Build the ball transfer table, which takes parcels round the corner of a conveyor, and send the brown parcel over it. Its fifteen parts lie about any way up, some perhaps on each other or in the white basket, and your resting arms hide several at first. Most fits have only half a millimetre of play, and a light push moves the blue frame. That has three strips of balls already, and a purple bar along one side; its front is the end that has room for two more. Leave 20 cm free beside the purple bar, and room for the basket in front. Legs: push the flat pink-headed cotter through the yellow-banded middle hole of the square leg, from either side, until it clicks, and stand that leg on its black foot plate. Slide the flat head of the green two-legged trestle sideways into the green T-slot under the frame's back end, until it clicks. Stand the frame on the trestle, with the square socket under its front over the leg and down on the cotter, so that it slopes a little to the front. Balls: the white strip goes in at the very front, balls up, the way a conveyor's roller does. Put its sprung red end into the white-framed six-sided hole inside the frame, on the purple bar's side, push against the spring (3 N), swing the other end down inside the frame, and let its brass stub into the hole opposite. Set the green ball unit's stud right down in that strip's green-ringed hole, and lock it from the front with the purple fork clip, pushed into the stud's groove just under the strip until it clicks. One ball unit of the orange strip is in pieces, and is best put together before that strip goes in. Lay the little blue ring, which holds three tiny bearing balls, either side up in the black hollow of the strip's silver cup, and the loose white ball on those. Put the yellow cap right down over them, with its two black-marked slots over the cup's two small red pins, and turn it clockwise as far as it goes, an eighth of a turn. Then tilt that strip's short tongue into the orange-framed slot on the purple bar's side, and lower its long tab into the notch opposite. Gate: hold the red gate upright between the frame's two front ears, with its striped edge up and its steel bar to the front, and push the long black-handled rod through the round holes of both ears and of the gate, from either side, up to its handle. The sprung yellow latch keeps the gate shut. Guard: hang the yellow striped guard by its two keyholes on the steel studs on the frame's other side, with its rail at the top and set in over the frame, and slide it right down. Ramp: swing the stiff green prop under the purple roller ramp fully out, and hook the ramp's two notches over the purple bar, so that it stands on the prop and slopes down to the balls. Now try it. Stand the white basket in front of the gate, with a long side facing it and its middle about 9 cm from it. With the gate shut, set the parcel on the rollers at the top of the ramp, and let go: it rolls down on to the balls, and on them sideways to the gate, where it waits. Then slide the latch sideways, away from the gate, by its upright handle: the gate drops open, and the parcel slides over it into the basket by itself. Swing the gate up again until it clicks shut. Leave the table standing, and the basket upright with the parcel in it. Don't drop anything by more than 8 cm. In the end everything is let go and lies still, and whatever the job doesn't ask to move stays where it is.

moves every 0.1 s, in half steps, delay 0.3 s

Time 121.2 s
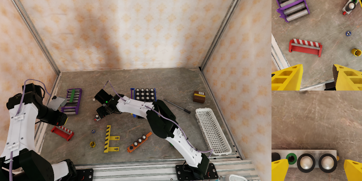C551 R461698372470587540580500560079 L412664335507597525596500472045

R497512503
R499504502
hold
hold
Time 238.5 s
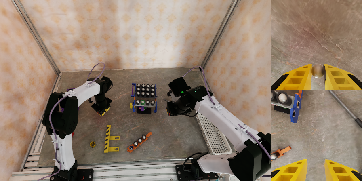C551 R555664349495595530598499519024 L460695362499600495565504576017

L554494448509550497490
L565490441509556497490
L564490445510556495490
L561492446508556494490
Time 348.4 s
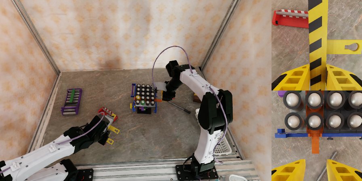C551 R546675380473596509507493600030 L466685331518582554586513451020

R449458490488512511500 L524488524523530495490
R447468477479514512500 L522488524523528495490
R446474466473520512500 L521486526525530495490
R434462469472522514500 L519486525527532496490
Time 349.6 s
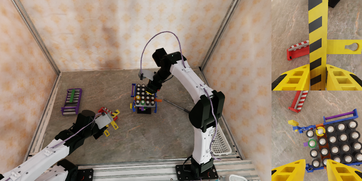C551 R521653377457590505527508596030 L465681341539567563561533428020

R433494453465522512494 L525484521528538496490
R428498448463522511500 L525484521530540497490
R424500448461524511500 L525480521533542496490
R432502457465520510500 L522482517529538495490
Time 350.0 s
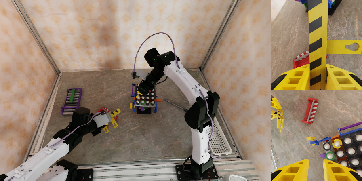C551 R508650369450586496536525590021 L465678345549560563548542423020

R432500451465520512500 L522480517531540495490
R432496451467520512500 L524476516533542496490
R437498455471518512500 L524476518531538495490
R444512457472514508500 L523474514527530496490
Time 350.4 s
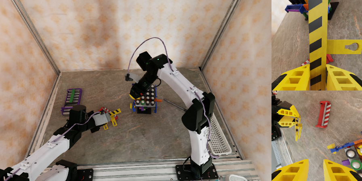C551 R499650361446583487542540581021 L466677348558555561537549421020

R456518467477512507500 L524470512521522494490
R464520474479510506500 L520470510519516493490
R469516478484508505500 L517472512515510492490
R471510480487506506500 L513476512513508492490
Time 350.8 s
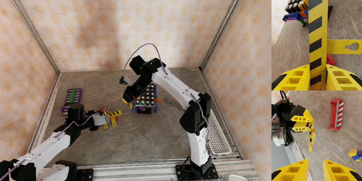C551 R492652356443580481546550573021 L466678348564552557527554420020

R474510481490506505500 L513478512513508494490
R476508482490504505500 L511480512511506493490
R478506484492504506500 L508482509510504495490
R478504484492502506500 L504486508508502496490
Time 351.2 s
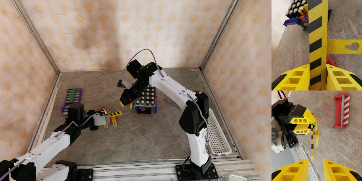C551 R489656353442578477549556566021 L468677349567549556525556421020

R480506483492502504500 L501492504
R482502484494502505500
R485502487
R488500490
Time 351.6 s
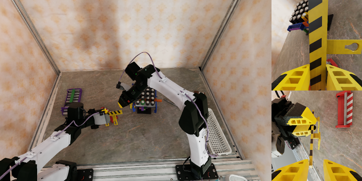C551 R487657351441577475550559564021 L469674350569545556524559423020

R490496491 L498504499
R492496491
R492496491 L498504499
R492492491
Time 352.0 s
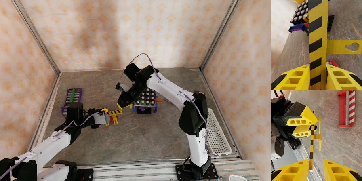C551 R486658351441577475551559562021 L469674350569545557524559423020

R495490494
R499492496
R501492498
R503492499
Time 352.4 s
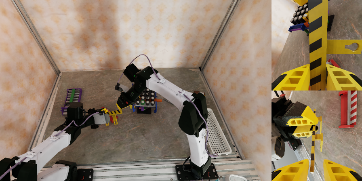C551 R485659350441576474550560562021 L469674350569545557524559423021

R502490501
R502492501
R502496501
hold
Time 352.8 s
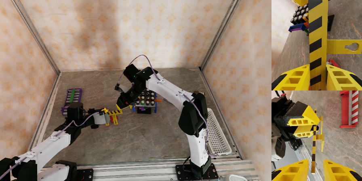C551 R485658350440576474550561562021 L469674350569545557524559423021

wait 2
R496504499
R492508498
R489512494
R485516493
R483516493501502498500
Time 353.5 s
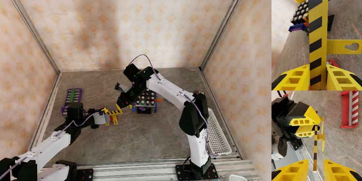C551 R485658350440576474550561562021 L469674350569545557524559423021

R486512498
R491510501
R495508503
R499508504
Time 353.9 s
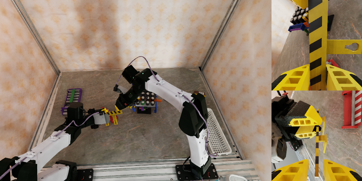C551 R483659348440575473549561562021 L469674350569545556524559423021

R499508504
R499506504
R499506504
R501506503
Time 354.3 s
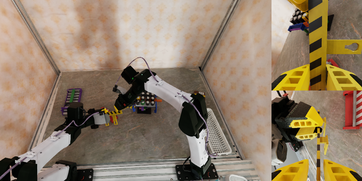C551 R482660348440575474550561561021 L469674350569545556524559423021

R501504503
R501504503
hold
R498508499
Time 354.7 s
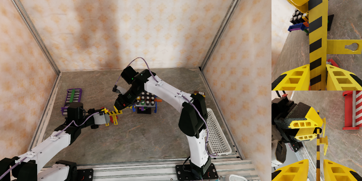C551 R482660348440576474550561562021 L469674350569545556524559423021

R492512498
R491514495
R489514496
R489516496
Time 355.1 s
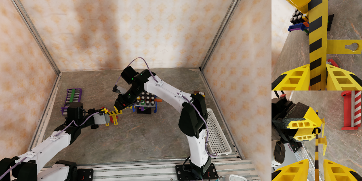C551 R482661348440576475551560562021 L469674350569545556524559423021

R490514499
R494512500
R495508503
R497506501
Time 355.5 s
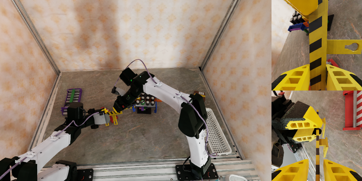C551 R481662347440576475550560562021 L469674350569545556524559423021

R497506501
R497506501
R497506501
R498506499
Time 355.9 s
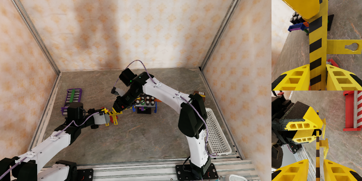C551 R480662347440576475550560562021 L469674350569545556524559423021

R498506499
R498506499
R499506502
R499506502
R500506500
R499506502
R496510499
R492514498
R489520496
R490520497
R494518498
R497516501
R499516502
R500516500
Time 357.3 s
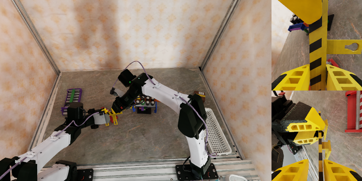C551 R479663347439576475550560562021 L469674350569545556524559423021

R500514500
R500514500
R500510500
hold
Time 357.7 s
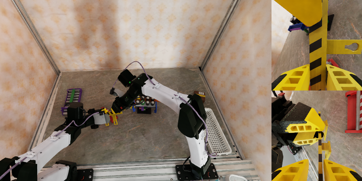C551 R478664347440576475550560562021 L469674350569545556524559423021

hold
hold
R500498500500500500480
R500498500500500500480
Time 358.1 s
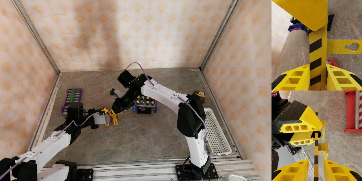C551 R478665347440576475551560562021 L469674350569545556524559423021

R500498500500500500494
hold
hold
hold
